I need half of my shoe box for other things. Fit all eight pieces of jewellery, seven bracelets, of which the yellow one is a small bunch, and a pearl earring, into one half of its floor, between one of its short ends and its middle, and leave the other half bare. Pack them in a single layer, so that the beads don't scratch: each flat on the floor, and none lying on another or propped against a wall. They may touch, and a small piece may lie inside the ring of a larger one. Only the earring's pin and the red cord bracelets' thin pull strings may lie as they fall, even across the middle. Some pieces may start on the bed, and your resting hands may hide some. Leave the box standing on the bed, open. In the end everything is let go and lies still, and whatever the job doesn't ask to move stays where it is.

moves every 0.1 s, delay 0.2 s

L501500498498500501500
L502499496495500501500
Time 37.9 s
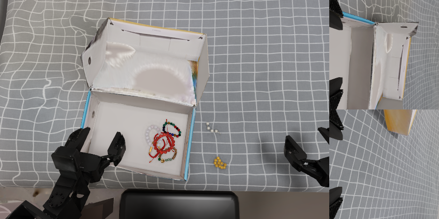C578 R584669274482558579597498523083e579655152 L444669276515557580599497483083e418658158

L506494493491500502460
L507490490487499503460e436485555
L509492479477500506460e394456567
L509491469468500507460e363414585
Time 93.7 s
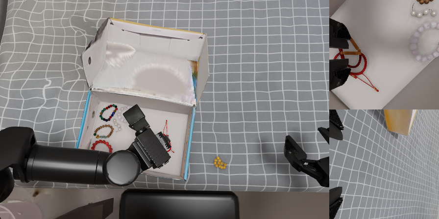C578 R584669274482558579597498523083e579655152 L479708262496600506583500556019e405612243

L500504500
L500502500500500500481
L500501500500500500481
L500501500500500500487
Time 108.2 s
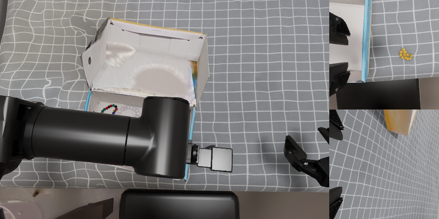C578 R584669274482558579597498523083e579655152 L505677252511599495479498402033e432581255

L553539491503518495500
L538544491501512497500
L526543492500508498500
L513531497500503499500e505548497
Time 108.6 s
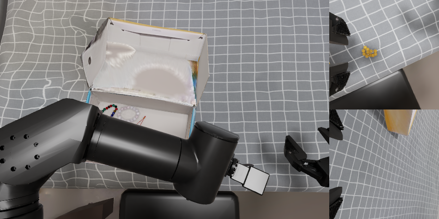C578 R584669274482558579597498523083e579655152 L527688248518598494454503411033e446587256

L507520493
L504507497
L501502500
hold
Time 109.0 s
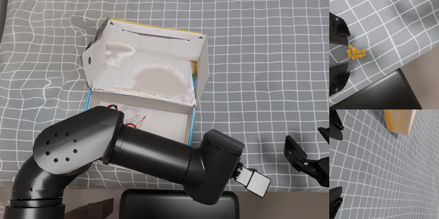C578 R584669274482558579597498523083e579655152 L532699246519598493450504413033e450600255

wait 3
L502506500
L503513500
L504521497
L505525496e500540489
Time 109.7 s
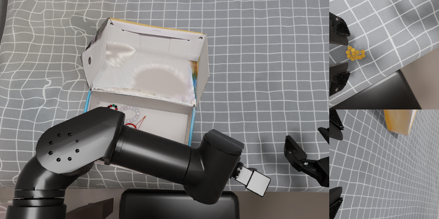C578 R584669274482558579597498523083e579655152 L532701247519598493450504413033e450603254

L505524494
L504522494
L503515498
L502510497e500518492
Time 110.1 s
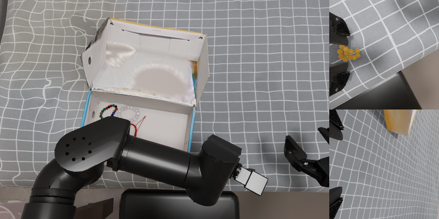C578 R584669274482558579597498523083e579655152 L534711246519598494450504413033e450616250

L502505498
L501503498
L500502500
hold
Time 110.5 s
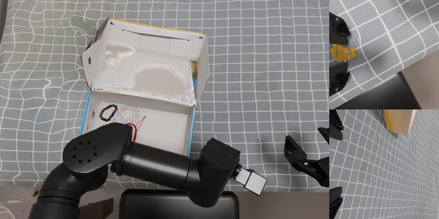C578 R584669274482558579597498523083e579655152 L535714245519598493450504413033e450622248

L500501500500500500479
L500500500500500500479
L500500500500500500483e499507497
L500500500500500500492e498508496
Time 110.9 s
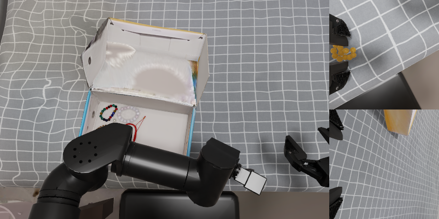C578 R584669274482558579597498523083e579655152 L535714245519598493450504413025e450622248

L499496499500500500492
L497492500500500500492
L496480504
L494470506
